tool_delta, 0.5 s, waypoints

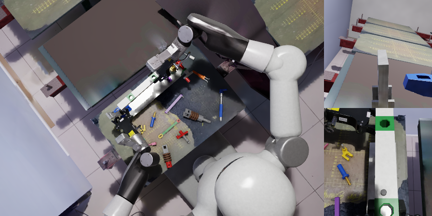R -31 1099 218, -53 70 -48, -66 2 75, 28. L -194 1205 75, -58 25 78, 74 -24 63, 20. Camera 1302, 0 100 8, 100 0 0

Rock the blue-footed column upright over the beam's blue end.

R499501499500499500472 L497505501503500508480
